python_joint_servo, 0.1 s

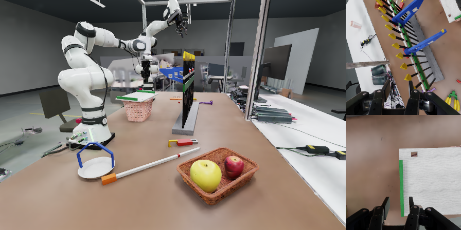R joints -40 -47 96 -97 49 96 59, 114 81 289, -4 -2 -100, -16 -99 3, 40. L joints -66 -31 24 -101 10 103 80, 425 282 678, 37 -35 -86, -78 39 -49, 39. Camera 556 -1301 454, -14 94 -32, 99 14 0
right.servo_j([-0.690, -0.825, 1.670, -1.695, 0.851, 1.673, 1.028])
right.gripper.move(0.040)
left.servo_j([-1.152, -0.541, 0.420, -1.759, 0.182, 1.794, 1.391])
left.gripper.move(0.039)

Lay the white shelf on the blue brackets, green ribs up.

right.servo_j([-0.720, -0.847, 1.692, -1.685, 0.874, 1.706, 1.032])
left.gripper.move(0.040)
